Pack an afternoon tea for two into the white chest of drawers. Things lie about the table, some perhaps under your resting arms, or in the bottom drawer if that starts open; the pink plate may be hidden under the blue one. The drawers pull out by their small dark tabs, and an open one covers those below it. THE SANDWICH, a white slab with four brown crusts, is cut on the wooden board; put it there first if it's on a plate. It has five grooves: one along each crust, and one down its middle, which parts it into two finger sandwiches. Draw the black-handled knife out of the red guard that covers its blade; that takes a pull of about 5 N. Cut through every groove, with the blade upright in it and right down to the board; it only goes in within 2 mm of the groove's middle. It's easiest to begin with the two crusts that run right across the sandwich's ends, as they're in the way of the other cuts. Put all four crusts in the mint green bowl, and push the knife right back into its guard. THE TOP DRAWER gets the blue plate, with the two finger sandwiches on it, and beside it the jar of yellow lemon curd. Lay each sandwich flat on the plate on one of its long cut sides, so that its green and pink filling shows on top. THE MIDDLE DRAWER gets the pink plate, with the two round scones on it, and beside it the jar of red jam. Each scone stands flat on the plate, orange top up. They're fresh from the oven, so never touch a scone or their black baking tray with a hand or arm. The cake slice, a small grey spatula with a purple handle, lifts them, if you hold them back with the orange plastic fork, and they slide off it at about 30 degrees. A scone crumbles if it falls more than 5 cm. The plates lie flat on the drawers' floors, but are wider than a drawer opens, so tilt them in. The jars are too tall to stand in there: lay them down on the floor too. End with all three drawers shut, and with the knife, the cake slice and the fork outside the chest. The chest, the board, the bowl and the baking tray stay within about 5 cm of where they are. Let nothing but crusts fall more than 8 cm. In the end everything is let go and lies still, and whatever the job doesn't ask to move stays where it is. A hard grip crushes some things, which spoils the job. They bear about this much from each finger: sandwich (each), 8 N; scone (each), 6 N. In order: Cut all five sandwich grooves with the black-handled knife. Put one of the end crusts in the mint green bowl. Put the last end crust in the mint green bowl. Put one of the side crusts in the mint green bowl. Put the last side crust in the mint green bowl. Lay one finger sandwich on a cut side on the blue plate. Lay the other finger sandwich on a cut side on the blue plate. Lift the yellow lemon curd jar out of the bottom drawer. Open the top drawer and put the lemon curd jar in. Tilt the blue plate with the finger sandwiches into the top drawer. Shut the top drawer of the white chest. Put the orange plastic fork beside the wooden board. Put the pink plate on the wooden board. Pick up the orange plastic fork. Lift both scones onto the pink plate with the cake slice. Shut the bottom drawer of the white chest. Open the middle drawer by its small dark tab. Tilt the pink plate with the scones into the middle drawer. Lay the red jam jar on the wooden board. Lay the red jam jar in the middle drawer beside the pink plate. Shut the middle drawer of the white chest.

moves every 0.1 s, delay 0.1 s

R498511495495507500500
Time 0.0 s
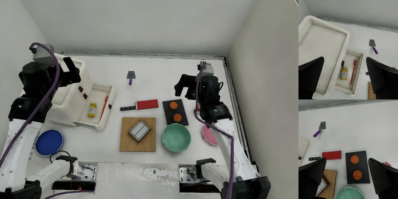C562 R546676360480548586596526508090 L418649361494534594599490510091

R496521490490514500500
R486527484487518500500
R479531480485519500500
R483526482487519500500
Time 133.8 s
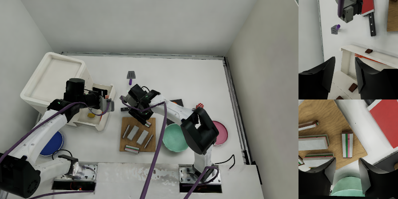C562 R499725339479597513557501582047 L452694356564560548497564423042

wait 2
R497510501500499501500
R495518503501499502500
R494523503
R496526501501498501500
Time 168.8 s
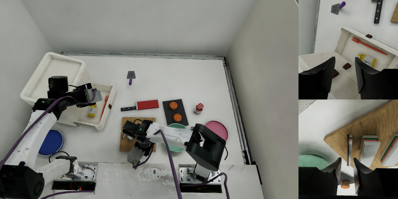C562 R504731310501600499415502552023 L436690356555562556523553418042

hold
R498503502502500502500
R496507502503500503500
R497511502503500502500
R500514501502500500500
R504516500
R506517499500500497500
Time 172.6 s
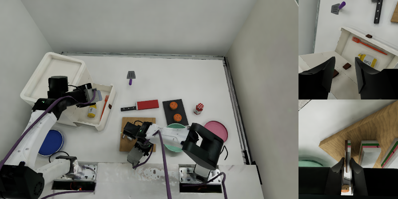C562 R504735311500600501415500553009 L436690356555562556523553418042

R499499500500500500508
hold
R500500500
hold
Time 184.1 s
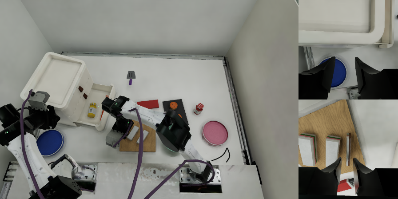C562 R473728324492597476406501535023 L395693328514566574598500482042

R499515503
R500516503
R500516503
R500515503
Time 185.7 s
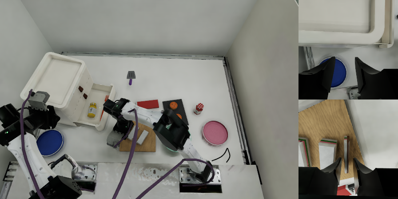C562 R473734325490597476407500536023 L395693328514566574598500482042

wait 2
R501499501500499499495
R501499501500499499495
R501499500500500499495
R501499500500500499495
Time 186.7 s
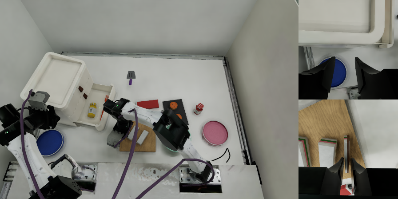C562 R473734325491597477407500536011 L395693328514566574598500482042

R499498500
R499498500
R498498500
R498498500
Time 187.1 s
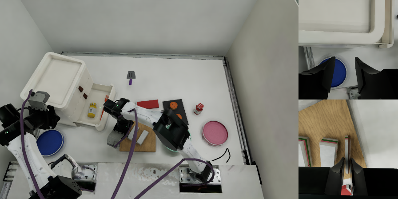C562 R473735325492597476407501536009 L395693328514566574598500482042

R498498500500499501495
R499499499500499501495
R499500499500500500495
R499500499500500500508
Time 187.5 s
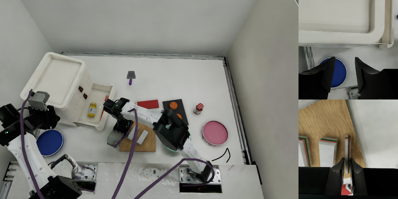C562 R473734326491597477407500536009 L395693328514566574598500482042

hold
hold
hold
R504478497499500499500
R508456494499501498500
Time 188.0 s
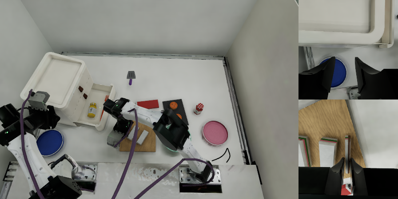C562 R473734326491597477407500536009 L395693328514566574598500482042

R507442498502503500500
R505437502505506502500
R515442503509513503500
R524447505513519503500
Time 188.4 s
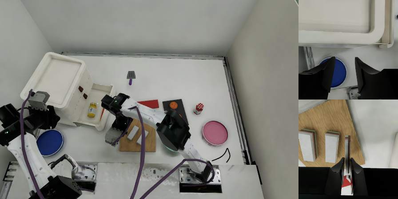C562 R473723326491597477407500538009 L395693328514566574598500482042

R536455502516524502500
R541462501517526502500
R540470503517527503500
R537474504517528504500
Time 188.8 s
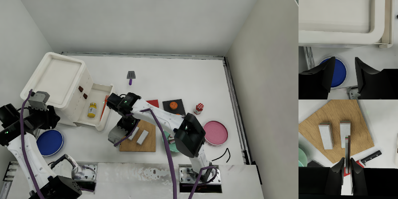C562 R484711324488599489416496554009 L395693328514566574598500482042

R537479503517528505500
R537482502517528506500
R538484501517528507500
R536485502517528509500
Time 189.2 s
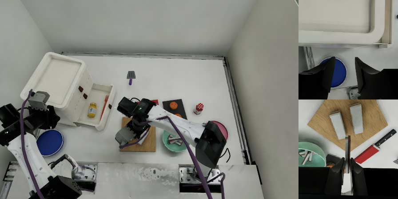C562 R497706321487599503430489571009 L395693328514566574598500482042

R535489502517528510500
R535492502517528511500
R534496502516528511500
R534499502516528512500
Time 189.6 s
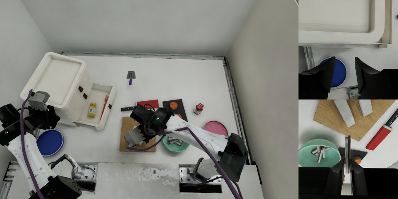C562 R509704319485598515447479582009 L395693328514566574598500482042

R532501503516528513500
R531504502516528514500
R530506503516528515500
R528508504516528516500
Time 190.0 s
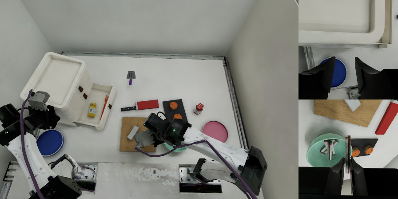C562 R522706315483594530471466589009 L395693328514566574598500482042

R527511505516528516500
R526513505515528516500
R523514506515527517500
R521514506516525518500
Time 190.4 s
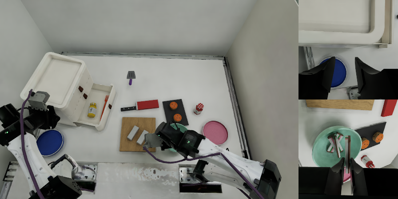C562 R533711312482589542495456590009 L395693328514566574598500482042

R514515507513519514500
R508515508510513509500
R501513509507508505500
R499513509506506503500
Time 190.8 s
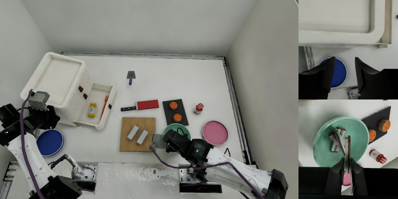C562 R539716311481585550511451587009 L395693328514566574598500482042

R500511508506505503500
R500509508507505503500
R500508508507504503500
R499507508507504503500
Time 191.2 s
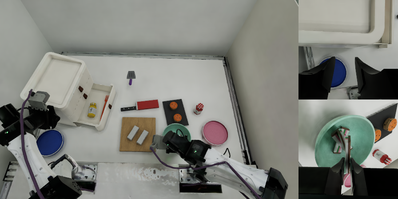C562 R540721310484585549512452587009 L395693328514566574598500482042

R498506508506504503500
R498505508506504503500
R497503508506503503500
R498502508506503503500
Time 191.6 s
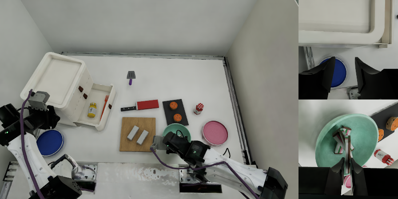C562 R541723310484585549512452587009 L395693328514566574598500482042

R498501508506503503500
R497500508506503503500
R497500508506503503500
R497500508506503503500
R497499508506503503500
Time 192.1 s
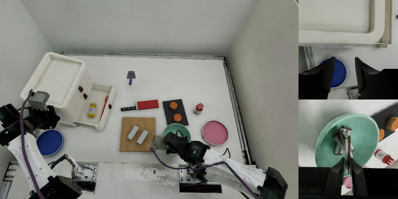C562 R541723310484585550513451586009 L395693328514566574598500482042

R497498506505502503500
R497497505504501502500
R498498502
R498498501
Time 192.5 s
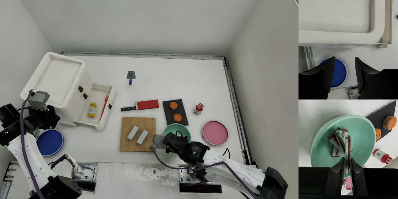C562 R541723312484582554515448584009 L395693328514566574598500482042

hold
hold
hold
R501501499499500500524 L512499494501507500500
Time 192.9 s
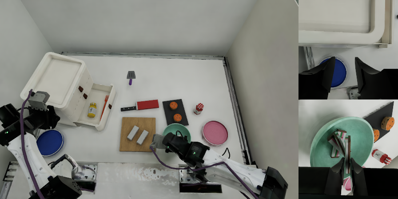C562 R540723312484582555516447583009 L395693328514566574598500482042

R501501499499500500524 L523499489502513501500
R501500499499500500519 L537500483502521500505
L547501480503528498505
L550505479502530497508
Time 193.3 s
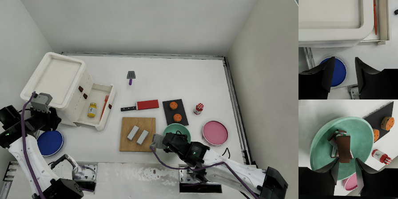C562 R540723312483582555516447583033 L399692325518565573597503474044

L551507480501531495505
L550506482501531496507
L549507483502530495500
R500486497 L546507486502528495506
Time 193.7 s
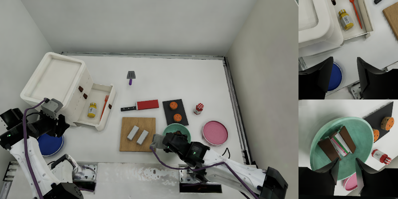C562 R540723312483582555516447583033 L409693321536566567587503450052

R500471496 L543507488502525495500
R499463496500500501500 L538508489501521494500
R498469498 L539511490500521494505
R501485497 L540512491500522493500
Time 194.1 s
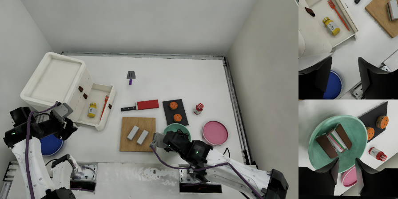C562 R540716312482581556517447583033 L418694319549565558573505432057

R505499495498500497500 L545515493499526493507
R504503496498500497500 L544515497499526493500
R502501497 L544515499500527493506
L544515500500526493500
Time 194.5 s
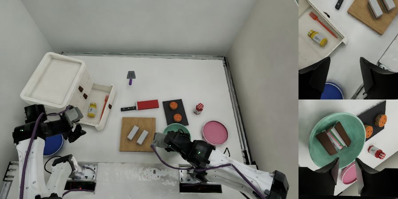C562 R541715311483582555517447583033 L430697318563564544554505416064

L545515500501526493507
L545514499501526493500
L545514500501526493507
L545514501501526494500
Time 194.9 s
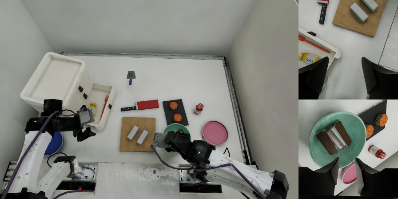C562 R541715311484582555516448584033 L442701319574563525528505404071

L544515501501527494506
L544515501502528494500
L542514502502529494506
L542512503503529493500
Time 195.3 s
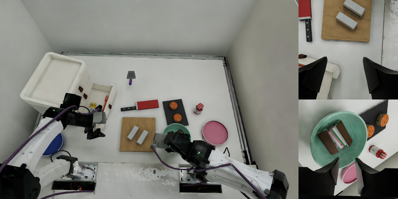C562 R541715311484583554516448584033 L454708320578562502503501400077

R499499501 L542510506503529493507
R499498501 L541510505502529493505
R499498501 L541510507502528493507
R499498502 L538509507502525492500
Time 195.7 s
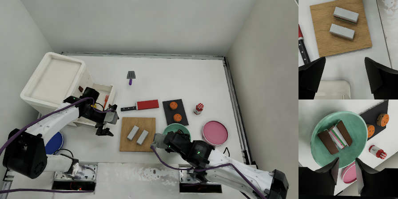C562 R541715310484583554516448584033 L465714323576562481475501403085

R499498502 L530506503501520493500
R499498501 L522507495498515494500
R499498501 L517507488496511495500
L514508484494508496500
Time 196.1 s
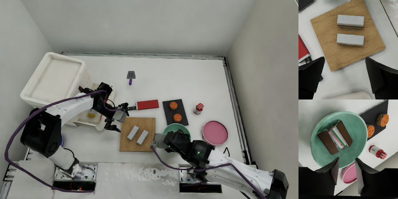C562 R541715311484583554516448584033 L473718328573562471459506409088

L512507484493506496500
L511504487494505496500
L511503490495504496500
L511502490496504496500
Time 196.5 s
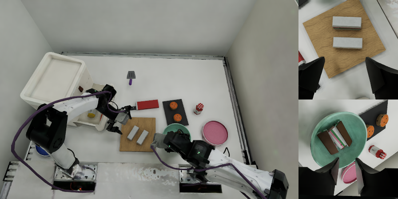C562 R541715311484583554516448584033 L476723326571561465454502411088

L512502491496504496500
L511502491496504496500
L509500491495503496500
L507498491496503496500
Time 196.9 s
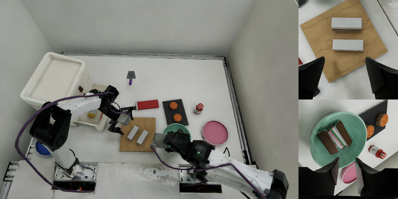C562 R541715311484583554516448584033 L478725326570561463452502412088

L506495491496502496500
L506494491496502496500
L506495491496502496500
L505495491496502496500
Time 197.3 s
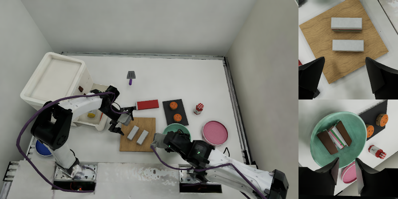C562 R541715311484582554516448584033 L478725326570561463452501412088

L504495492496502496500
L502497493497501498500
L500498494497501499500
L499499496
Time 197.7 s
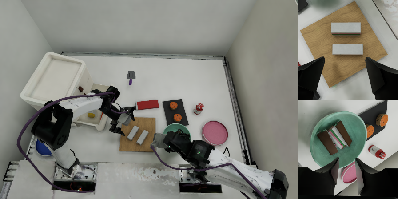C562 R541715311484582554516448584033 L479724325571558460450502413088

L499500497
hold
hold
hold
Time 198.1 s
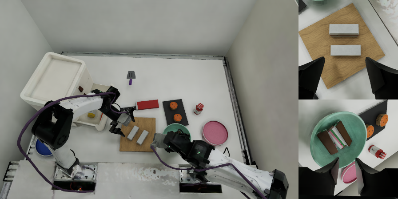C562 R541715311484582554516448584033 L479724324571557459450500413088

hold
L504510501501499500500
L508517500502498500500
L509520500502498500500
L506521496
L503519495499498501500
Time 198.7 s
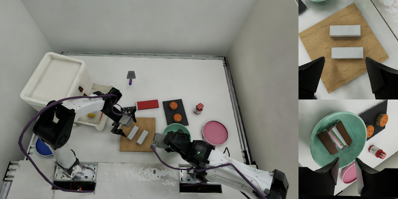C562 R541715311484582554516448584033 L481726323572557459449502414088

L502518495
L502517495
L501514496
L501513496
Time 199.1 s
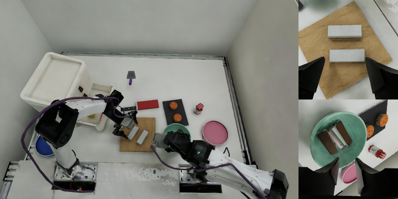C562 R541715311484582554516448584033 L483730323572557459449502414088

L501513496
L501513495
L501513494
L502513494498499502500
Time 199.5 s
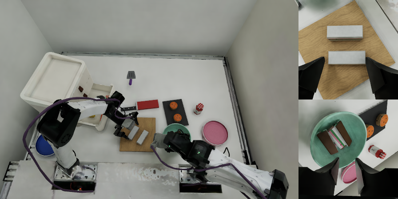C562 R541715311484582554516448584033 L484732322572557460449503414088

L501511495
L499509496
L498506498
L498505499
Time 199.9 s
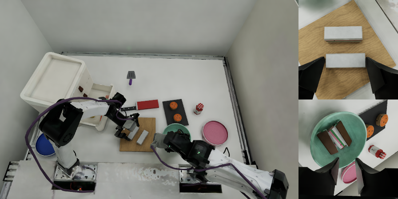C562 R541715311484582554516448584033 L485734321571557458449501414088

L498505499
L498505499
L497505499
L497504498
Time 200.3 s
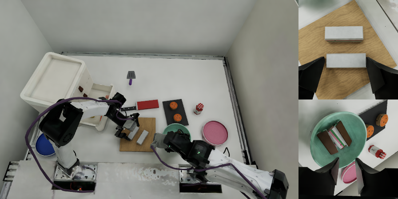C562 R541715311484582554516448584033 L485734321571557459449501414088

L498503499
L499501500
hold
hold
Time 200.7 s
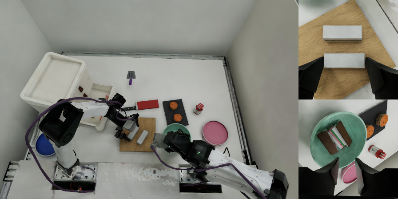C562 R541715311484582554516448584033 L485735321571557459450500413088

hold
L499500500501500501495
L499500500501500500495
L499500500501500500495
L499500501501500500495
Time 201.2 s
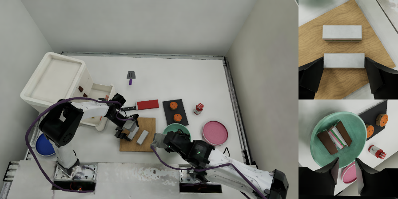C562 R541715311484582554516448584033 L485735320571557459450500413084

L500499502501500500495
hold
hold
hold
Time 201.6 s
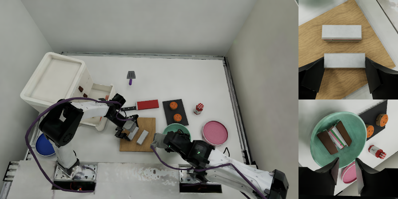C562 R541715311484582554516448584033 L484735320571557459450500413079

hold
L500499501501500500495
L500499501501500500495
L500499501501500500495
L500499501501500500508
hold
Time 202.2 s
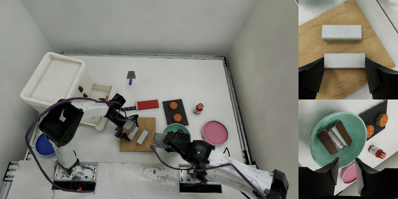C562 R541715311484582554516448584033 L484735320571557459450500413079

hold
hold
hold
hold
hold
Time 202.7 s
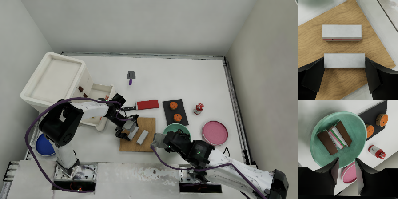C562 R541715311484582554516448584033 L484735321571557459450500413079

hold
hold
L497480499500500501500
L493462498500499503500
L481456496503497506500
